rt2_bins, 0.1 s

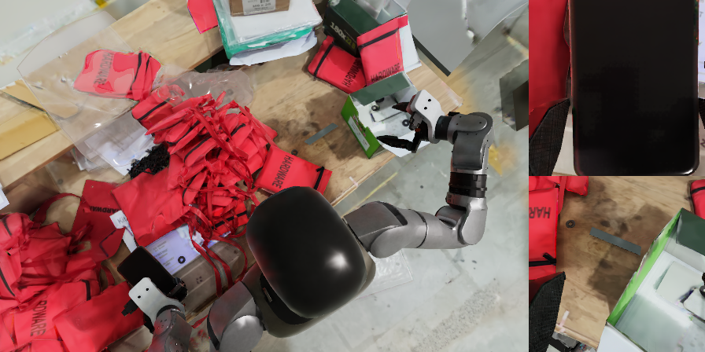R 165 -345 181, 70 40 -59, 48 -88 -2, 82. L 118 290 60, 51 16 -85, 25 -97 -4, 78. Camera 24 53 876, 25 -13 -96, -52 -86 -2

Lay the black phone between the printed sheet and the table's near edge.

0 128 128 128 128 128 128 0 125 126 125 126 132 116 141
